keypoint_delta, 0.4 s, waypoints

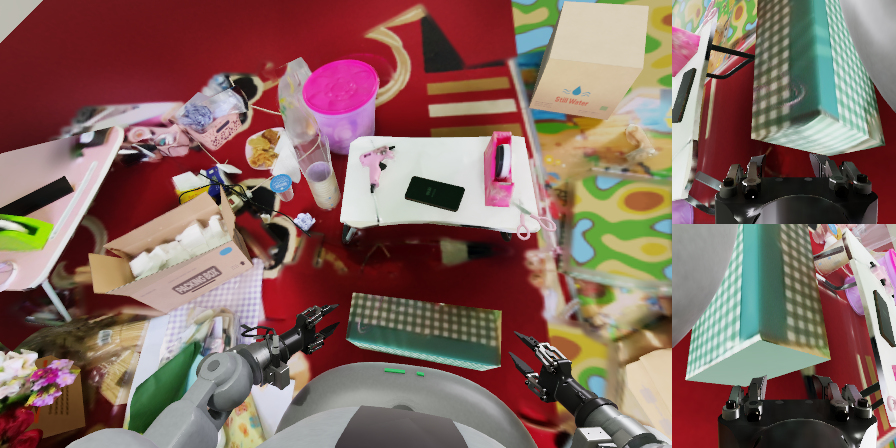R 250 811 126, -33 61 72, 18 -71 68, 52. L -143 810 207, 58 61 53, -11 71 -69, 49. Camera 1013, -15 86 49, 99 17 0

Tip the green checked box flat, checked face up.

R496551498501497504500504498 L504550497502498501501505495
